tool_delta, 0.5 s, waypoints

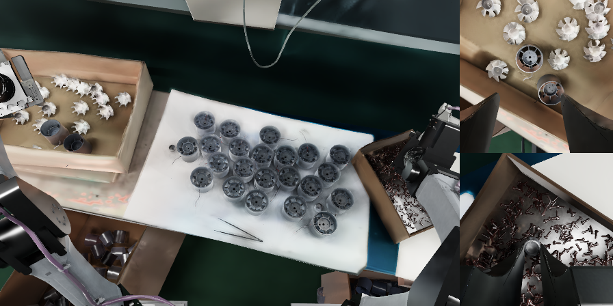R 433 747 307, 41 73 56, 81 -1 -58, 16. L -458 623 393, -25 83 51, 90 0 44, 66. Camera 814, 0 91 41, 100 0 0

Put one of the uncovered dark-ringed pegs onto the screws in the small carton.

R501498501501500500513 L501500500500500501501
